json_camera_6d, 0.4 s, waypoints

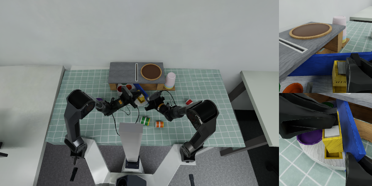R 61 42 968, -48 -31 82, 82 -48 31, 8. L -6 6 941, 79 -38 49, 57 74 -35, 11. Camera 914, 2 -52 -85
{"right": {"position": [0.061, 0.042, 0.968], "rotation": [-0.296, -0.825, -0.482, 0.823, -0.476, 0.309], "gripper": 0.008}, "left": {"position": [-0.006, 0.006, 0.941], "rotation": [0.231, -0.550, -0.803, 0.571, 0.745, -0.346], "gripper": 0.011}}

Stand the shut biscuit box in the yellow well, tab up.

{"right": {"position": [0.059, 0.037, 0.968], "rotation": [-0.288, -0.820, -0.496, 0.822, -0.477, 0.312], "gripper": 0.003}, "left": {"position": [-0.006, 0.015, 0.954], "rotation": [0.249, -0.563, -0.788, 0.563, 0.746, -0.355], "gripper": 0.000}}
